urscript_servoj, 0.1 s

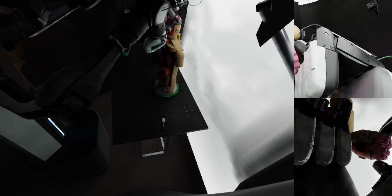R joints 24 -84 91 9 -79 54, 497 29 382, 56 81 19, -17 -11 98, 85, tips 45 137 77, 52 25 83, 28 80 14, 41 79 -2, 54 79 -14. L joints -29 -104 138 134 -79 -16, 595 13 387, 0 -8 -100, 5 -100 8, 46, tips 38 -110 76, 38 -38 78, 23 -73 15, 37 -72 0, 52 -72 -12. Camera 352 -564 630, 14 64 -76, 97 -23 -2
servoj([0.4252, -1.4581, 1.5935, 0.1629, -1.3841, 0.9373]) # right
rq_move(28) # right
set_thumb([0.045, 0.137, 0.077]) # right
set_index([0.052, 0.025, 0.083]) # right
set_middle([0.028, 0.080, 0.014]) # right
set_ring([0.041, 0.079, -0.002]) # right
set_little([0.054, 0.079, -0.014]) # right
servoj([-0.5069, -1.8136, 2.4016, 2.3466, -1.3766, -0.2809]) # left
rq_move(137) # left
set_thumb([0.038, -0.110, 0.076]) # left
set_index([0.038, -0.038, 0.078]) # left
set_middle([0.023, -0.073, 0.015]) # left
set_ring([0.037, -0.072, 0.000]) # left
set_little([0.052, -0.072, -0.012]) # left

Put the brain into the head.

rq_move(32) # right
rq_move(69) # left
set_thumb([0.038, -0.111, 0.076]) # left
set_little([0.053, -0.072, -0.012]) # left
